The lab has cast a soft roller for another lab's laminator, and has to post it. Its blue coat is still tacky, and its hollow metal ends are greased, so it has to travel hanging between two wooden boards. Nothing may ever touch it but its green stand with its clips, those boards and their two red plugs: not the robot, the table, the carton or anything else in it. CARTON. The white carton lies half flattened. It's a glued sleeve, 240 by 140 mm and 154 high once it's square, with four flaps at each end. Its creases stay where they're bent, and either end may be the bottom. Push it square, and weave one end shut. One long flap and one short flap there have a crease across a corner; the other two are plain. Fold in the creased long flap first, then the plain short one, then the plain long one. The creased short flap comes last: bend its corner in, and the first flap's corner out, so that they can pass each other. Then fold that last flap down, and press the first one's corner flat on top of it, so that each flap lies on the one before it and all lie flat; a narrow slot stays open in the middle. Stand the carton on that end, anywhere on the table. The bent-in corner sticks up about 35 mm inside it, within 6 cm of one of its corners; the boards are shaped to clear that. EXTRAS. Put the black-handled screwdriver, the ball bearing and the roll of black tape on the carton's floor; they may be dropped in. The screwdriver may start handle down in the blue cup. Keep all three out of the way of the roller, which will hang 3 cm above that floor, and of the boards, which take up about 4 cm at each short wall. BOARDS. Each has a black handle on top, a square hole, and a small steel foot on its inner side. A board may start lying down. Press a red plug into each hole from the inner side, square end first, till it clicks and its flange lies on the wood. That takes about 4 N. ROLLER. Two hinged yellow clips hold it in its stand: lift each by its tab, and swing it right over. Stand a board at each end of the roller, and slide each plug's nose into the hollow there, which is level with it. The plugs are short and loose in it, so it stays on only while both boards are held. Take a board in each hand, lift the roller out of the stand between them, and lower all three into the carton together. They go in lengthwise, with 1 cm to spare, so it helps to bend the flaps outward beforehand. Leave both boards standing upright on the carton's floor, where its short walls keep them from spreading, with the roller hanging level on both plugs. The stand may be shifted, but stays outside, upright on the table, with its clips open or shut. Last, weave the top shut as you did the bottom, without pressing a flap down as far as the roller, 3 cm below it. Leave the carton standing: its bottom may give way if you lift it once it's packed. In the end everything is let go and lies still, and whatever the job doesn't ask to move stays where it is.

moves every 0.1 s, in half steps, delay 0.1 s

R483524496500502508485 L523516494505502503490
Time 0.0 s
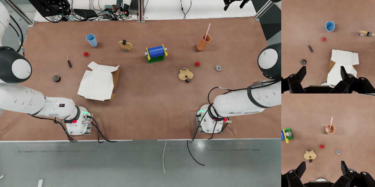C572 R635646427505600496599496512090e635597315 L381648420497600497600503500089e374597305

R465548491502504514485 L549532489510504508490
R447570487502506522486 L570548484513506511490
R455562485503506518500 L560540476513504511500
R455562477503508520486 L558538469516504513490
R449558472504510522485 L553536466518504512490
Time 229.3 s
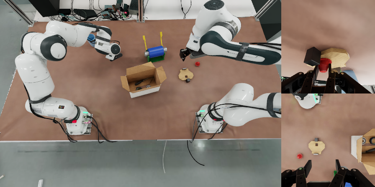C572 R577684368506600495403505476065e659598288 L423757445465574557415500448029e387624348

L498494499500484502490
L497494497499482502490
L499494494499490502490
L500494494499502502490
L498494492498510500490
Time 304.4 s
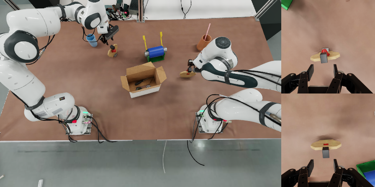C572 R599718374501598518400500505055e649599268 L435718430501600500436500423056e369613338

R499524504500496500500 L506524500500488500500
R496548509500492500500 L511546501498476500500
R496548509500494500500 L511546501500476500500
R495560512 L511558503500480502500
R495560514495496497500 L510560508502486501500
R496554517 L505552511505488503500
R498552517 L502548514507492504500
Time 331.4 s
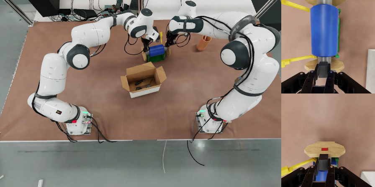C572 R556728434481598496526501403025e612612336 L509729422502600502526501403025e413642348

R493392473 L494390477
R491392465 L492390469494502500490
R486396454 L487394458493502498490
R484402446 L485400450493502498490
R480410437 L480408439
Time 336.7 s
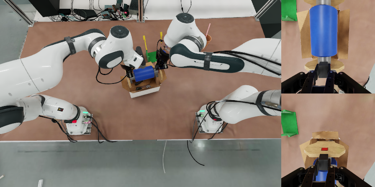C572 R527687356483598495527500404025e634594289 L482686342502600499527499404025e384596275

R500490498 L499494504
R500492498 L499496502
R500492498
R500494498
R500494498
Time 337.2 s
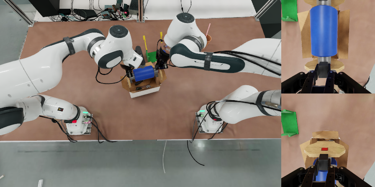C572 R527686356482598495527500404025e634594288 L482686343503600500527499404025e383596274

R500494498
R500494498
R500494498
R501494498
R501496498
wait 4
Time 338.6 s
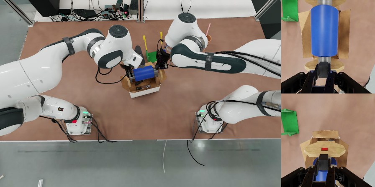C572 R527686355481598495528501404025e635594288 L482685343503600500527499404025e383596274

R499524504 L500524500
R499528504499498504490 L500530500500498498490
R499540502 L500540500
R499548502 L500550500499498496490
R499554502 L500556500
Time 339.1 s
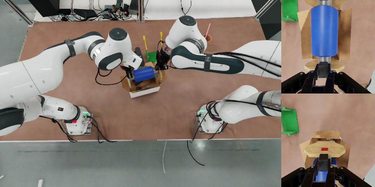C572 R527690356478597496528502404025e635594288 L482690343504600501528500404025e384596274

R498560500 L500558498
R496564501 L500560498
R496566501 L499562496
R497570503 L501566496
R497572503 L501570496495502503490
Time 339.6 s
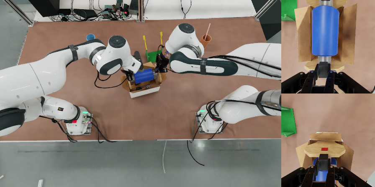C572 R528699356477597496528503404025e633594289 L481699343506600503529501404025e384596275

R497576503 L503576497495502503490
R499582502 L503582497495500503490
R498584500 L501584498497500505490
R496586501 L501586498497500505490
R496588501 L501588496498500507490
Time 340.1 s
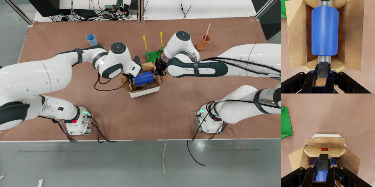C572 R528712356477597496528503404025e628595294 L481712343507600502528500404025e386596280

R496588501 L503588495498500507490
R498566499 L502566493495500505490
R498562499 L502562493495502505490
R497554497 L502556493497502505490
R497548497 L502552493
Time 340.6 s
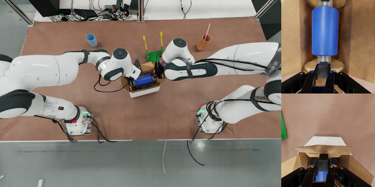C572 R527723357477597496527503404025e623596299 L481722344507600501529499404025e389596289

R499548496 L503550489
R499546494 L503546489
R499542494 L501542489
R499534494 L501534489
R499530494 L501532487
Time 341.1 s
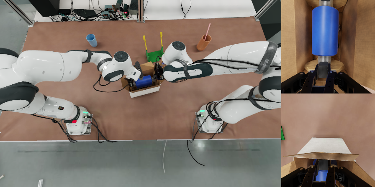C572 R528728357477597496527503404025e621596301 L481728344507600501529499404025e390597295

R499530494 L501532487
R499532494 L501534487
R498536492 L501536487
R498532492 L501532487
R498526492 L501526487
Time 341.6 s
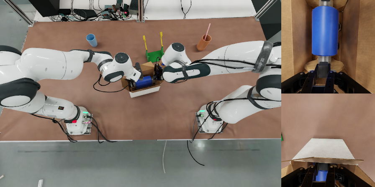C572 R528731357477597496527503404025e619597303 L481731344507600501529499404025e390597298

R498520492 L501522487
R498516492 L501518489
R497514495 L501516489
R497512495 L501516489
R497510497 L501516489
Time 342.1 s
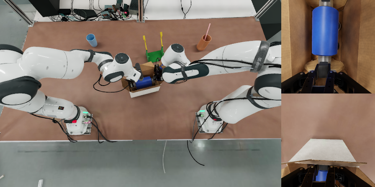C572 R528732356478597496528502404025e618597304 L481732344506600501529499404025e390598299

R498510499 L502514491
R498508499 L502514491
R498508499 L504514491
R498508499 L504514491
R498508499 L502514491
R498508499 L504514491
R498508499 L504514491
R498508500 L504514491
R498508500 L504514491
R498508500 L504514491
R500508500 L504512491
R502508500 L506510490
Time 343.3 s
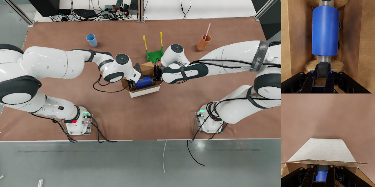C572 R527732356478597496528502404025e618597304 L481733344505600502529500404025e391598300

R502508500 L504506491
R504508499 L504504491
R504508499 L504504491
R504508499 L504504491
R504508499 L504504491
R504508499 L504504491
R504508499 L504504491
R504508499 L504504493
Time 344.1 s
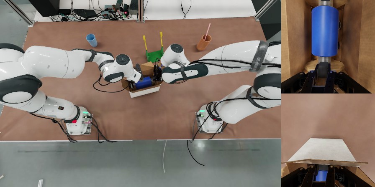C572 R527732356478597496528502404025e618597304 L481733344505600502528500404025e391598300

R504508499 L502504493
R504508499 L502504493
R504508499 L503504495
R504508499 L501504496
R504508499 L501504496
R504508499 L501504496
R504508499 L501504496
R504508499 L501504496
R504508499 L501504496
R504508499 L501504496
R504508499 L501504496
R504508499498500499519 L501504496498500500518
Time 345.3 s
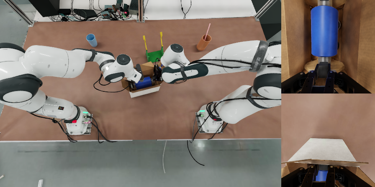C572 R527732356478597495528502404025e617597304 L481733343504600501528500404025e391598301

R504508499498500499519 L501504496498500500518
R504508499498498499519 L501504496498500500518
R504506499498500499511 L497506497498500500511
R507502504 L485508500
R512498507 L481506505
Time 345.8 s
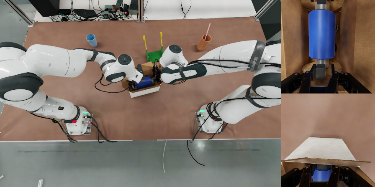C572 R525734355478597494530501405043e616598305 L484733342506600500528498404043e391598303

R515494509 L479504507
R515494509 L481502507
R515494509 L481502507
R517494508 L481502507
R517494508 L479502507
R517494508 L479502507
R517494508 L481502505
R517494508 L481502505
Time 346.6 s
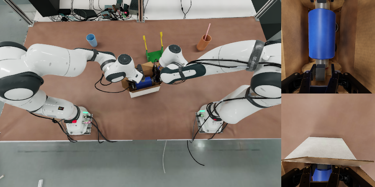C572 R525734355478597494530501404043e616598305 L484733342506600499528498404043e391599303

R516494506 L480502503
R514474505 L480482503
R513454501 L480462503
R510434499 L480442503
R510420498 L476426504
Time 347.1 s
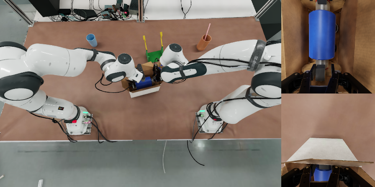C572 R526732356478597494529500404043e618597304 L485731342507600498529496404043e391598301

R510398499 L472400503505502505500
R512384499 L469382502508504506500
R515372500 L467368500508504506500
R515366502 L467360500507504504500
R517366502503504497500 L468360498507504502500
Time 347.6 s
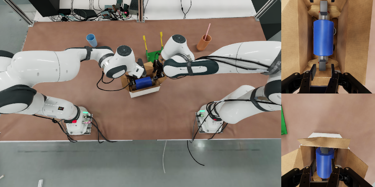C572 R525712356477597492531500405043e626595296 L485713343505600498529497404043e388596289

R516370504503506497500 L470362497
R516410504505506495500 L472404495
R516448506505506495500 L473442492
R514482505503506495500 L477478489
R514500505502506493500 L476496488
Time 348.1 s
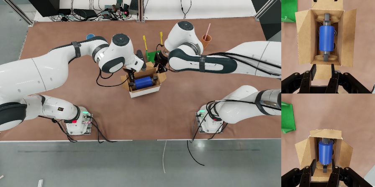C572 R525695355476597493531501405043e633594290 L484696344505600502529501404043e385596278

R514504507502506493500 L477500489
R514502507502506493500 L477500489
R512502507502506493500 L477500489
R512502505503506495500 L477500489
R512502505503506495500 L477500489
R512502505501506496500 L478498493
R512502505501506496500 L481498497
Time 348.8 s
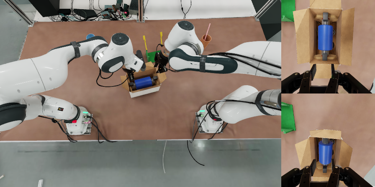C572 R526696355476597493531501405043e633594290 L483696343505600499528498404043e385596277

R512502505501506496500 L485496498
R512502505501506496500 L489496499
R512502505501506496500 L491498498
R510502506503506495500 L491498498
R507502502503504495500 L493500498
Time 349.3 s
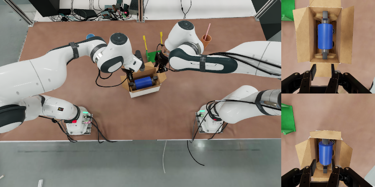C572 R527696356477597494529501404043e633594290 L482696343505600500528498404043e384596276

L494500500
L494500500
L494498500
L494498500
L494500500
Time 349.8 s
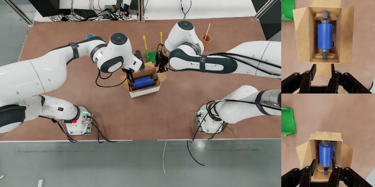C572 R527696356478597494529501404043e633594290 L482696343505600500528498404043e384596276

L494498500
L494498500
L494498500
L494498500
L494498500
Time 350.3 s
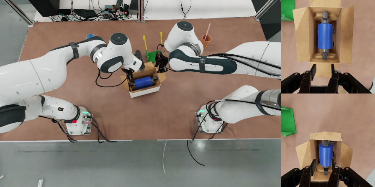C572 R527696356479598495528501404043e632594289 L482696343505600500528499404043e384596276

L494500500
L494500500
L496500499
hold
hold
hold
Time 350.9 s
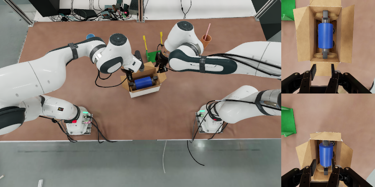C572 R527696356479598495528501404043e633594289 L481696343505600501528499404043e384596274

hold
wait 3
R487496491501488498488 L472496511
R475490484503478495488 L443492521
R463486476504470493489 L421488531500498502500
R452482475504462493488 L406484537
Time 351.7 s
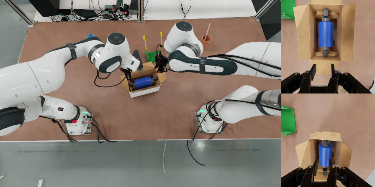C572 R526695354481598496534502406031e632594289 L476696345505600499527498404043e383597272

R446486475504460493488 L404482535
R443492478502458491488 L407482530
R439496479502458491487 L408484528
R435498482502458491489 L408486528500500502500
R435498482502458491489 L410488527
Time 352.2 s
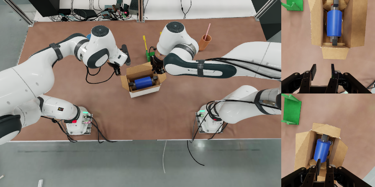C572 R520690349488599497554504416009e629595291 L459692351504600500528499404043e379598264

R435498480500458492492 L409488530
R434496478499456490492 L407488532
R437496479499458490492 L407488532
R434496478502458491500 L405488533501500504500
R434496478502458491500 L403490533
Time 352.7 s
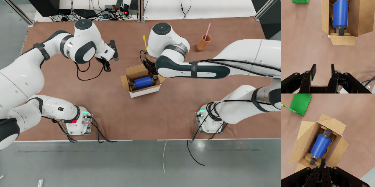C572 R512688344495600499571503430000e623595295 L444689356505600499528498404043e376600258

R436498477502458491500 L404490535502500508500
R441514478500462492500 L398490537502500508500
R444530481498468492500 L396490539502500508500
R451542486498472492500 L398490539502500508500
R461540492497478495500 L396490537502500510500
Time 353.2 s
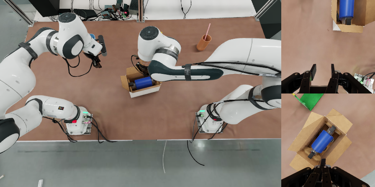C572 R506688340499600502583501444000e618597298 L428687362505600499528498404043e374601255

R468530496495484497500 L396490537502500510500
R475518498496488499500 L401490534502500510500
R477512500496490501500 L424494526502500508500
R479510499496492501500 L434496523500500508500e490496509
R481510499496492501500 L439498520500500508500e488496511
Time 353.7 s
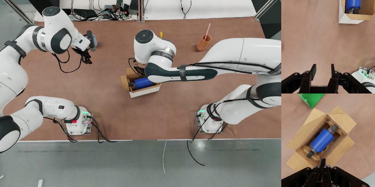C572 R504690340501600501585500447000e615597300 L414685367505600500528499404043e373602254

R481512499496492501500 L443498521500500508500
R481512499496492501500 L449498519500500508500
R481512499496492501500 L455500518500500508500
R481512499496492501500 L458500515500500508500
R481512499496492501500 L460500514500500508500
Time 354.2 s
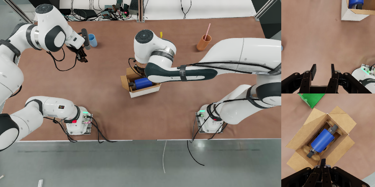C572 R504690340501600501585500448000e615598300 L408684369505600500529499404043e372601254

R481512499496494501500 L460500514500500508500
R483510498 L460500514500500508500
R487506499 L462500514501500510500
R492502500 L468500512501500510500
R494500500 L474500511500500508500
